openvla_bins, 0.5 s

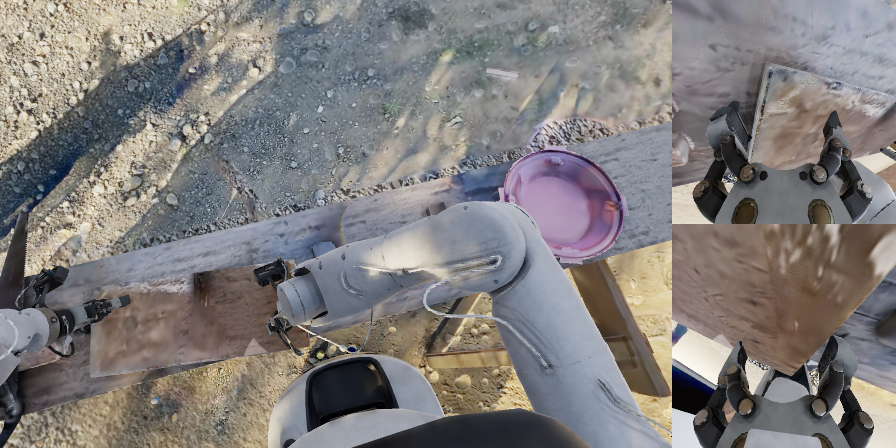R -106 223 847, -26 41 87, 84 -34 41, 103. L -530 201 854, 21 2 98, 86 -48 -18, 105. Camera 904, 0 -28 -96

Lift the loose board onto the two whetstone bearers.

127 128 128 128 127 128 242 128 128 128 128 128 128 217
